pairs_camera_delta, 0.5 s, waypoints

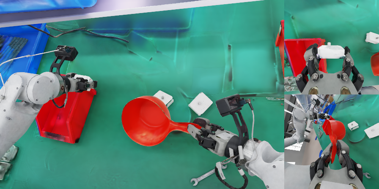R 132 87 673, -69 -31 66, 72 -15 68, 12. L -202 -42 903, 40 -11 91, 91 15 -38, 74. Camera 857, -30 -41 -86

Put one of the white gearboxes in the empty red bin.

R: position x=+3 y=+62 z=+24 rotation rx=-32.5 ry=-8.4 rz=+14.8 grip=-12 | L: position x=-94 y=+14 z=+17 rotation rx=+1.5 ry=-0.8 rz=-3.6 grip=-41
